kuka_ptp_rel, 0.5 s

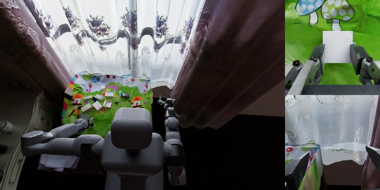R joints -76 78 33 115 10 -23 -3, 546 -224 387, 96 12 -25, 12 -99 2, 88. L joints 45 -6 35 -109 -100 14 -30, 311 433 165, 34 5 -94, 16 -99 0, 34. Camera -173 -36 1621, 50 1 -87, 6 -100 2

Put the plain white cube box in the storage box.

L: PTP_REL {A1 -1.32, A2 5.00, A3 -1.38, A4 -4.80, A5 -3.23, A6 1.55, A7 -0.63}
L: GRIP(0.0)
